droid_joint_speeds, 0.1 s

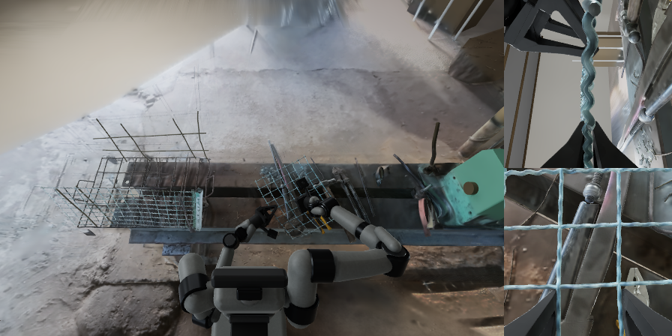R joints -56 78 -72 -118 75 26 6, 425 -234 121, 54 27 -80, 46 -89 1, 44. L joints 33 9 -25 -131 -98 -35 -12, 385 -116 120, 62 -79 -1, -1 1 -100, 5. Camera -123 4 1231, 54 -1 -84, 0 -100 1

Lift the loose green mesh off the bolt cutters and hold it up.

[0.01, 0.01, 0.00, 0.01, -0.05, -0.03, -0.05, 0.31, 0.00, 0.00, 0.00, 0.00, 0.00, 0.00, 0.00, 1.00]
